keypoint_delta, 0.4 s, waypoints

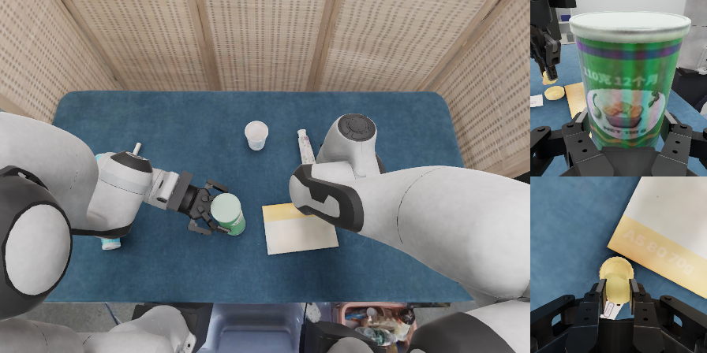R 177 786 266, 0 100 -1, -82 0 -57, 23. L -77 737 160, 90 34 -29, -31 0 -95, 65. Camera 861, 2 94 35, 100 -2 0

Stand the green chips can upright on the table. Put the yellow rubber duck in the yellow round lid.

R501517500482501481514501519 L500505501513500538488500462
